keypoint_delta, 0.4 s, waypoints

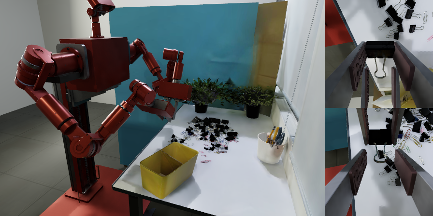R 17 411 975, 38 69 61, 85 0 -53, 35. L 39 414 1011, -17 95 -26, 85 0 -53, 31. Camera 544, 0 34 94, 100 0 0

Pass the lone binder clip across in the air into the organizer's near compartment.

R500505503529500481470500518 L500500500472500517525500484
